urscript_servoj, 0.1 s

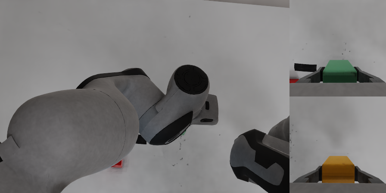R joints -10 -9 -12 -167 -5 158 27, 320 -374 111, 1 0 -100, 0 -100 0, 47. L joints -41 23 -3 -126 2 149 -1, 399 -138 81, 0 0 -100, 1 -100 0, 47. Camera 140 -59 898, 38 2 -93, 5 -100 0
servoj([-0.1819, -0.1515, -0.2163, -2.9104, -0.0821, 2.7639, 0.4665]) # right
rq_move(101) # right
servoj([-0.7218, 0.4045, -0.0528, -2.1962, 0.0429, 2.6001, -0.0242]) # left
rq_move(101) # left

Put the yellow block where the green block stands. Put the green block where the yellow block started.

servoj([-0.1819, -0.1527, -0.2157, -2.9108, -0.0831, 2.7631, 0.4680]) # right
rq_move(243) # right
servoj([-0.7208, 0.4448, -0.0518, -2.1894, 0.0432, 2.6324, -0.0223]) # left
rq_move(246) # left
